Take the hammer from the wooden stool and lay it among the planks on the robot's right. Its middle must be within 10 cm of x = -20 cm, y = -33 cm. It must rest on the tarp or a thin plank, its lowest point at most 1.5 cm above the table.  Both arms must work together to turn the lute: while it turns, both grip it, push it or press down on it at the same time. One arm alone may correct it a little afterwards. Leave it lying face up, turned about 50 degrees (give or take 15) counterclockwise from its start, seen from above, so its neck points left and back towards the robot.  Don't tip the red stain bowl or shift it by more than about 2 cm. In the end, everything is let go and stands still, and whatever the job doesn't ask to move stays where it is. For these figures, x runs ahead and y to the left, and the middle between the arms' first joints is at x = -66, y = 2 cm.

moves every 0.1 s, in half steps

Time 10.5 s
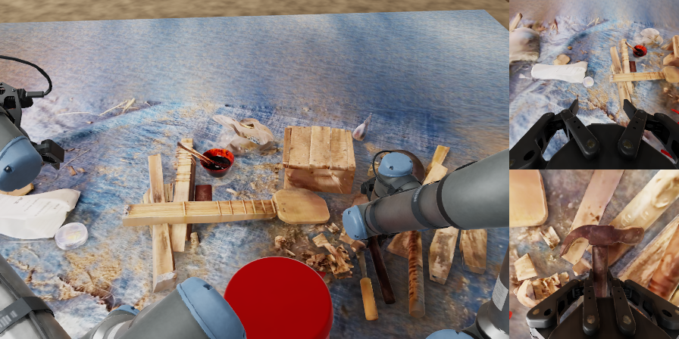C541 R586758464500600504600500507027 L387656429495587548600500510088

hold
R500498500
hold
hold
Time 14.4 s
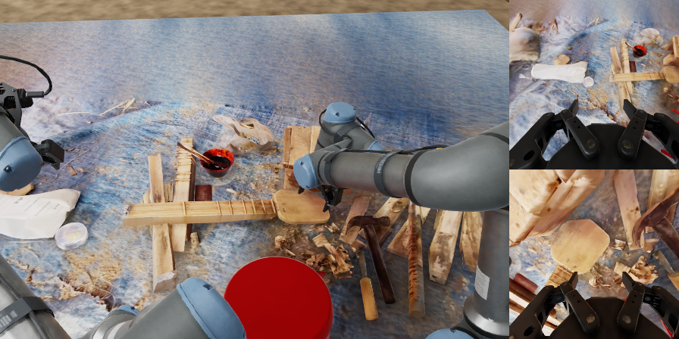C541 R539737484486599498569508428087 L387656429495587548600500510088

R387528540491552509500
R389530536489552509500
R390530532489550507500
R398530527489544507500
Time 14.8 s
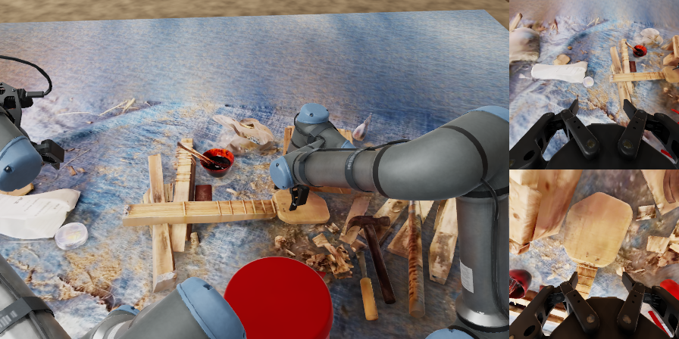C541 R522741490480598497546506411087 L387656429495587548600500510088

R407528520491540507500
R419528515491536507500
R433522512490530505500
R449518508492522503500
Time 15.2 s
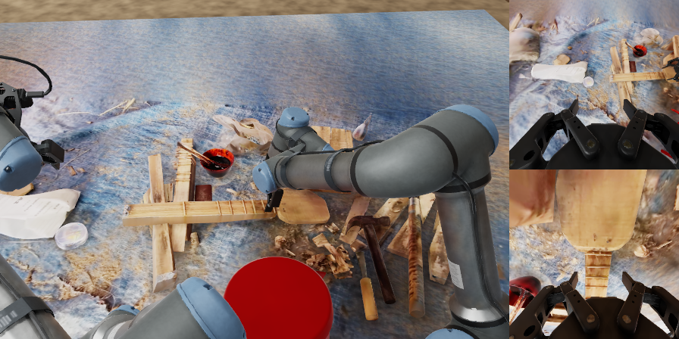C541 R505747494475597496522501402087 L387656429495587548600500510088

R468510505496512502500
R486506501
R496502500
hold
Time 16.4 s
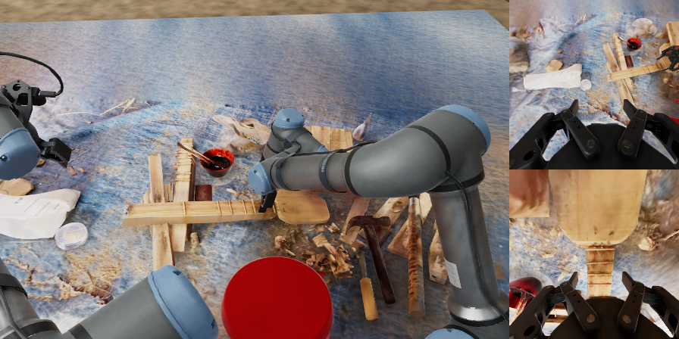C541 R502748494474597495518500402087 L388662440502590544599502490088

L548598634485568509500
L577622648483578512500
L607646651481582512500
L637670645483586512500
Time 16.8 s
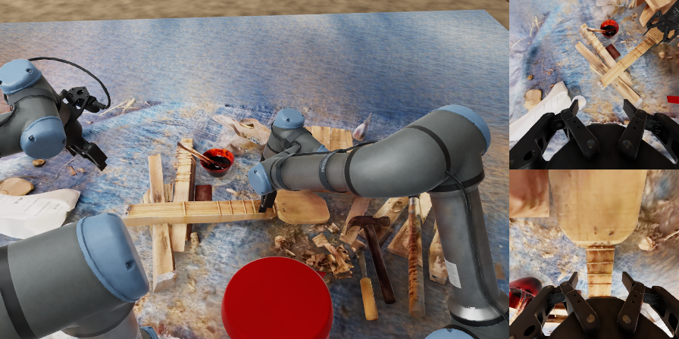C541 R502748494474597495518500402087 L403685466514594530583505444088

L664688628485586511500
L679696603485584511500
L685694572487578511500
L677682545489570509500
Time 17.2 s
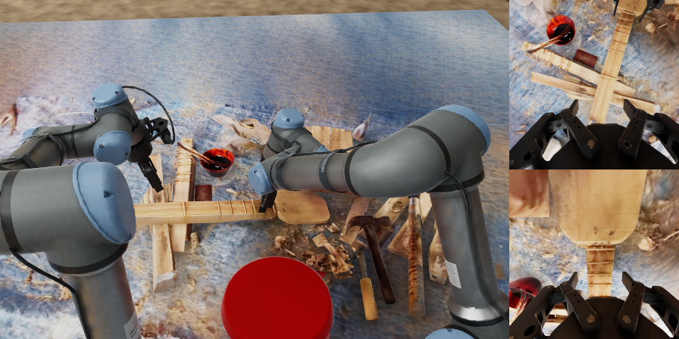C541 R502748494474597495518500402087 L435720484519598512543503410088

L654660521491560507500
L621624508493546507500
L574578500496528504500
L534534499498512502500
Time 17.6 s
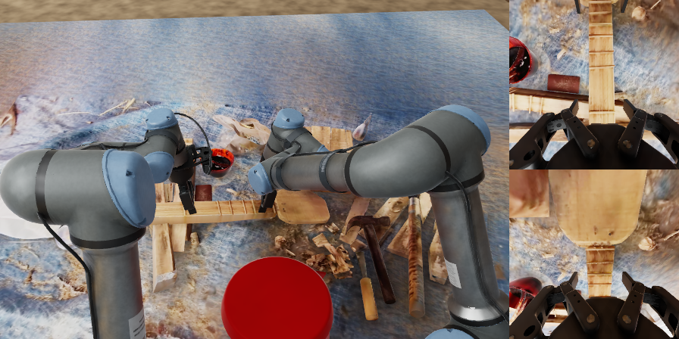C541 R502748494474597495518500402087 L455740486517598503519500402088

L506508501
L502502500
hold
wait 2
R500512498 L500514496
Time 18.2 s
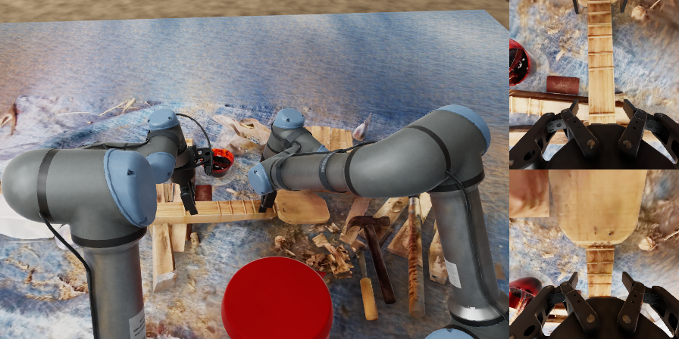C541 R502748494474597495518500402087 L456741486517598503518500402088

R500524496 L499524494500498500500
R500520496 L499522494
R498520498 L498520496
R498520498498500498500 L498522496
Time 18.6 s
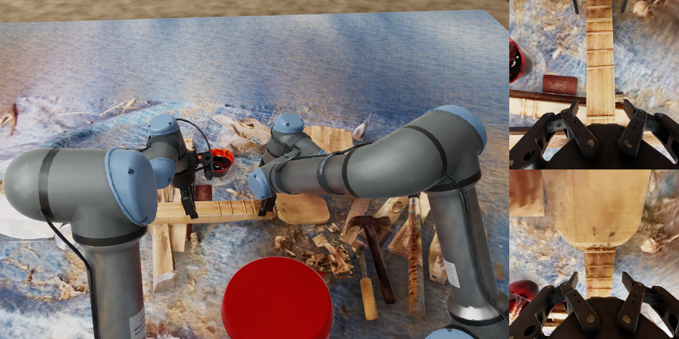C541 R502752493474597495518500402087 L456745485517598503518500402088

R500522498 L498522496
R500516500 L498518498
R500516502 L498518500
R500516502 L500516500
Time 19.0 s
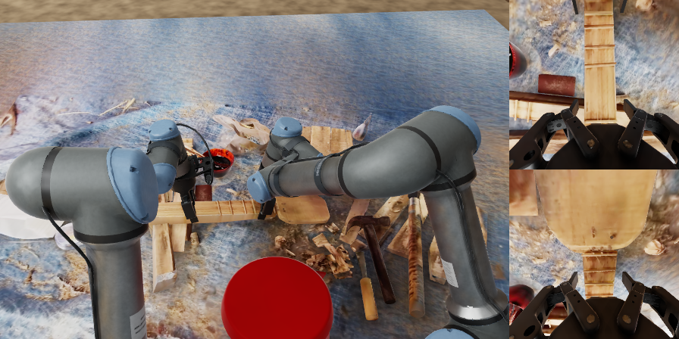C541 R502755493475597494518499402087 L456749484517598503518500402088

R500512500 L500512500
R500504500500500500460 L500506500500498500460
R500500500500500500460 L500504500500498500460
R500500500500500500460 L500500500500498500460
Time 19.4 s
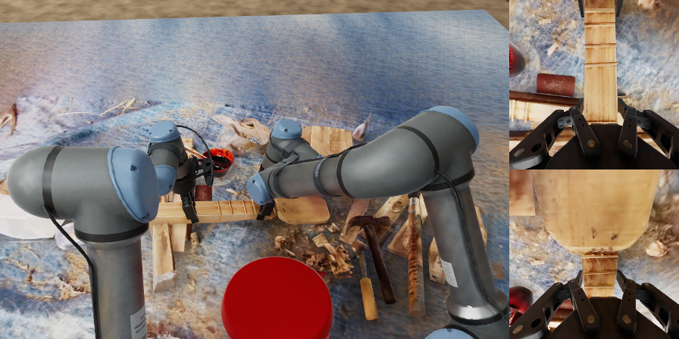C541 R502756493475597494518499402069 L456750484517598503519500402068

R500500500500500500460 L500500500500500500460
R500500500500500500460 L500500500500500500460
R500500500500500500460 L500500500500500500460
R500500500500500500460 L500500500500500500460
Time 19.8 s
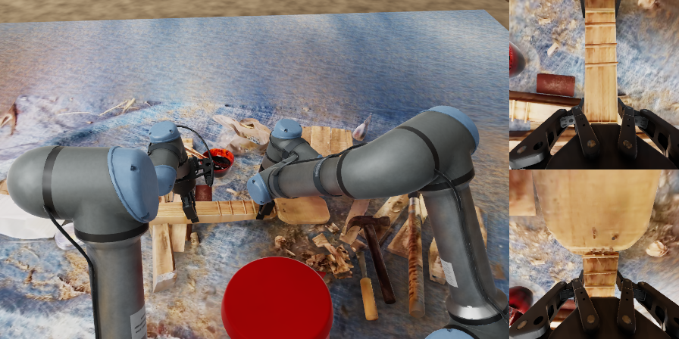C541 R502756493475597495518499402061 L456750484517598503519500402062

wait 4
R500490500 L500490500
R500480500 L500480500
R500456500 L500456500
R500436502 L498436502
R500448502 L498450502
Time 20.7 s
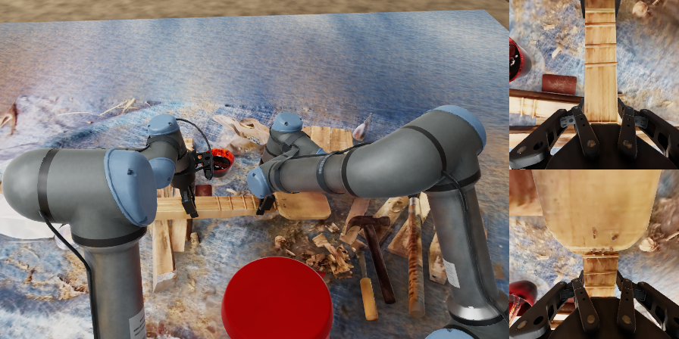C541 R502751493475597494518499402061 L456744484517599503519499402062

R500474502 L498476502
R500494504 L498496502
R500496504 L498498502
R500496502
R500496502
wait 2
R496496496500496500490 L495498490500498500490
R489496491500492500490 L490498479500494500490
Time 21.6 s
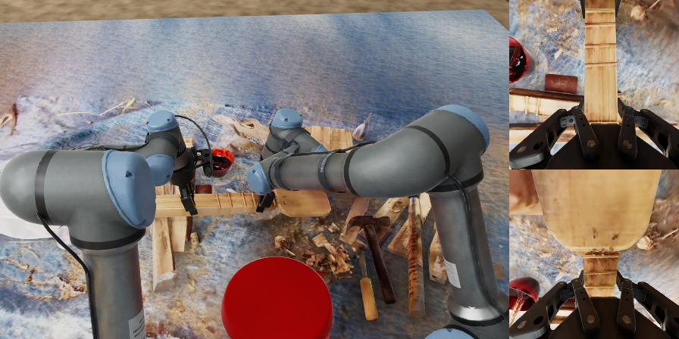C541 R501748493475597494519499402061 L455741483517598503520500402062

R485498485500490500490 L487498469500490500490
R485498485502490500490 L489500469500490500490
R485498485502490500490 L489500469500490500490
R487496485500490500490 L489500469500490500490
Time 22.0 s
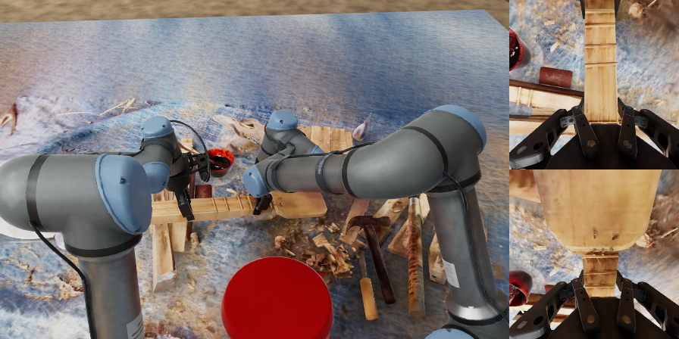C541 R499748490476597493526499403061 L453741478517598504526500403062

R485496485500490502490 L489498469500490500490
R485496485500490502490 L489498469500490500490
R485496485502490502490 L489500469500490500490
R487496485500490500490 L491500469500488500490
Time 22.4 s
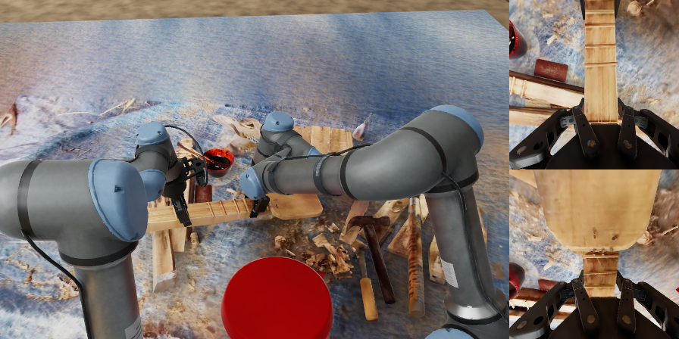C541 R496748487476597491532499405061 L451741472517598506532500405062

R489496485500490500490 L493500468500488500490
R489496487500488500490 L493500468500488500490
R487496487500488500490 L495500466500488500490
R489496485500488500490 L495500466500488500490
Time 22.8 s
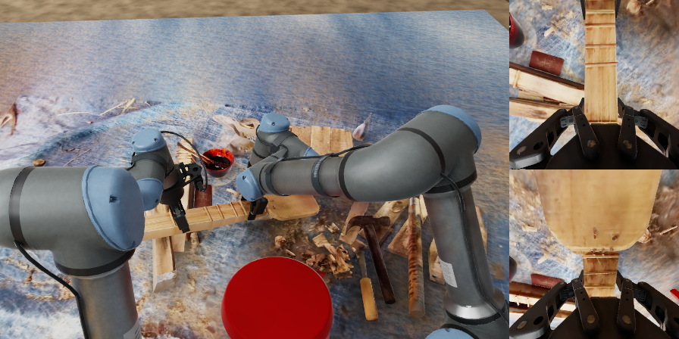C541 R494748484477597489538499408061 L450741466516598507538500408062

R487496485500490500490 L495500466498488500490
R487496487502490500490 L495500468498490500490
R489496487502488500490 L497500468498488500490
R491496489502486500490 L499500466500486500490
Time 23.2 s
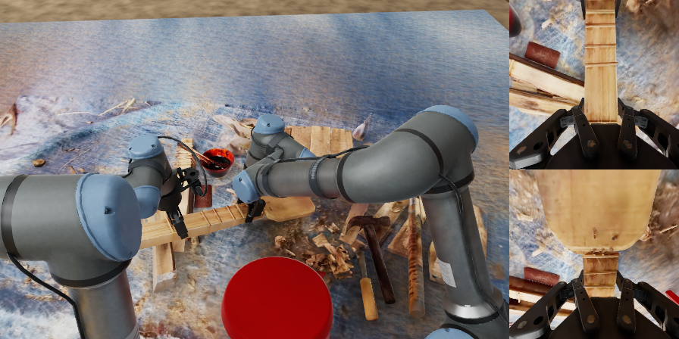C541 R492748482478597488545499411061 L449741461516599507545500411062

R491496487500486502490 L503502466500486500490
R491494487500486502490 L503500466500486500490
R491496487500488500490 L503500468500488500490
R491496487500486500490 L501500466500486500490
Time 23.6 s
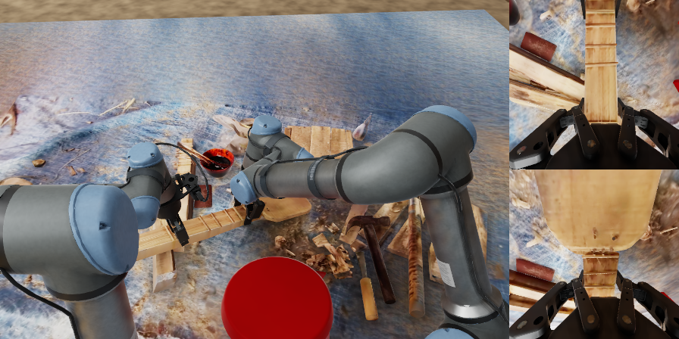C541 R490748479478597486551499414061 L450741455515598509552500414062

R493496491500488500490 L502500472500488500490
R493496491500488500490 L506500471500488500490
R495498490500488500490 L508502471500488500490
R497498488500486500490 L511502469500486500490
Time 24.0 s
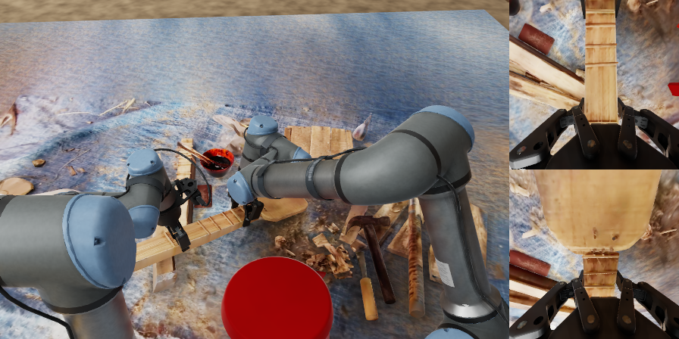C541 R489748477480597484559499419061 L451741450514598510559500419062

R497498490500484500490 L513500469500484500490
R497496490500484500490 L513500469498484500490
R495496490502486500490 L509500469500484502490
R497498490500486500490 L514502471500486500490
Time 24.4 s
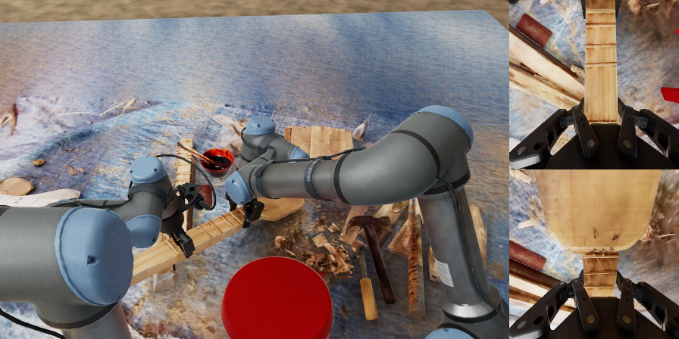C541 R488748475481597482566499425061 L453741444513598512566500425062

R499498490500486500490 L516500473500484500490
R501496494500484502490 L520500474500484500490
R501498492500484502490 L520500472500484500490
R501498492500484500490 L522500472500484500490
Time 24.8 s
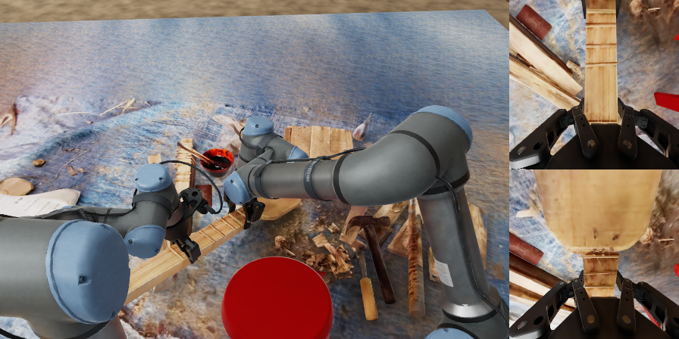C541 R488748474483597481573499432061 L456741439512598513573500432062

R501498492500486500490 L518500476498488500490
R502500496502486500490 L518504478500488500490
R502504496502486500490 L520510478500488500490
R503508494502486500490 L524514476500484500490
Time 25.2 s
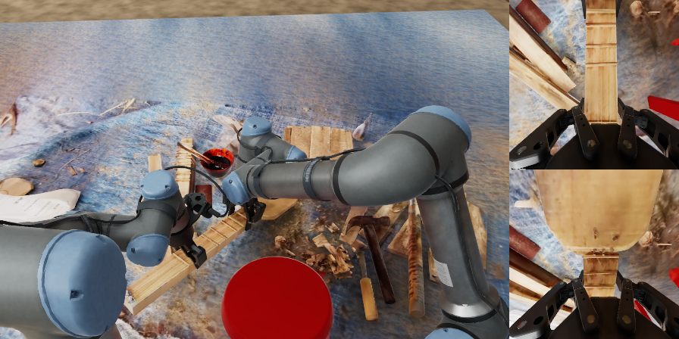C541 R489748473485597480579500438061 L459742436511598514579500439062

R504508496500490500490 L521510482500488500490
R504512496500490500490 L517516485500490498490
R504514498502490498490 L517520488502492498490
R504516498502490498490 L517524487502492498490
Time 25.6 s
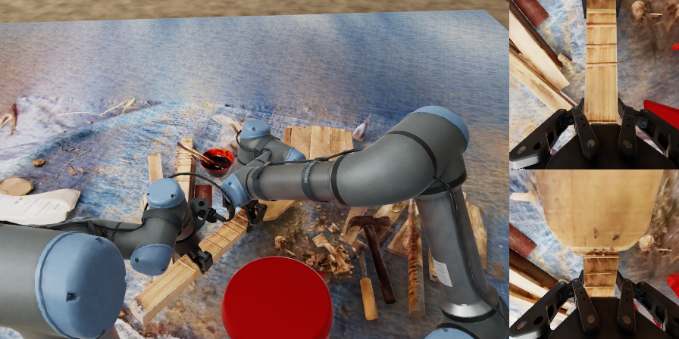C541 R490750472487597480583499444061 L463744433511598516583500444062

R502514498502492498490 L515520489500492500490
R502514498 L511518491500494498490
R502514500502496500490 L509520493
R502514498 L507520493502496498490
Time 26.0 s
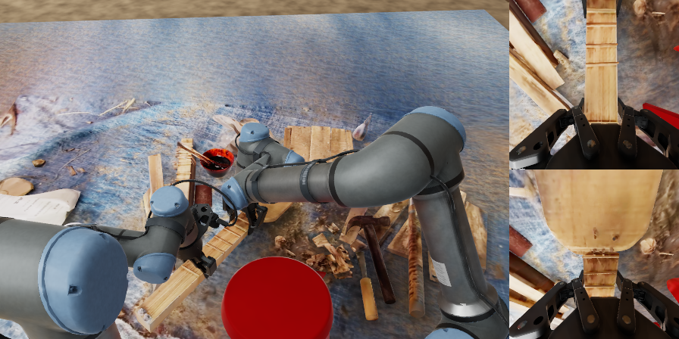C541 R490753472488597480584499446061 L464747432511598517585500447062

R500514500502496500490 L507518493
R500512498502496498490 L507516493
R500512500 L506516496500498500490
R500510500 L506514497
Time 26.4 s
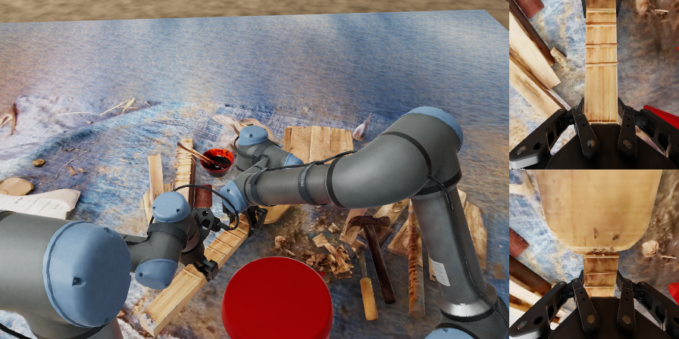C541 R490755472489598481585499448061 L465750431511598518586500448062

R500510500 L504514498
R500510500502498500490 L504512498500500498490
R500508500 L504512498
R500508500 L504510496
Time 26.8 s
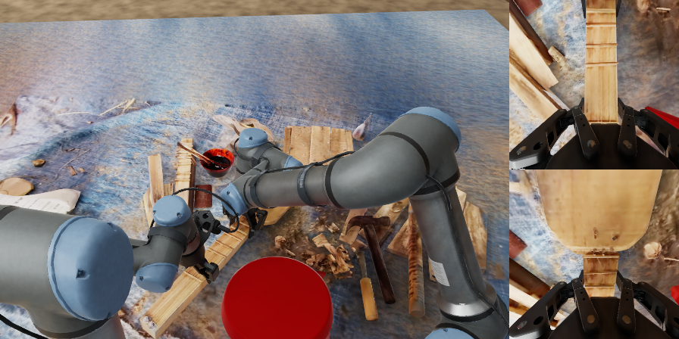C541 R490756472490598481586499448061 L466752431511598518586500448062

R500506500 L502510498500498500490
R500506498 L502510496
R500506498 L502510498
R500504498 L502506498
